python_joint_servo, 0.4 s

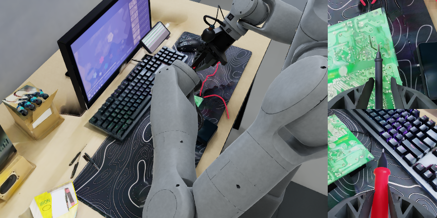R joints -116 -67 102 -130 -19 44 66, 325 -160 101, 45 49 -74, 74 -68 0, 18. L joints 55 -46 -25 -119 12 43 -62, 285 0 70, 4 -41 -91, -95 26 -16, 24. Camera 70 574 852, 28 -56 -78, -90 -44 0
right.servo_j([-2.016, -1.173, 1.773, -2.262, -0.335, 0.767, 1.152])
right.gripper.move(0.018)
left.servo_j([0.957, -0.806, -0.437, -2.075, 0.201, 0.752, -1.074])
left.gripper.move(0.024)

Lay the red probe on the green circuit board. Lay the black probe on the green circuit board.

right.servo_j([-2.007, -1.172, 1.754, -2.262, -0.341, 0.773, 1.149])
right.gripper.move(0.000)
left.servo_j([0.927, -0.770, -0.469, -2.122, 0.173, 0.773, -1.116])
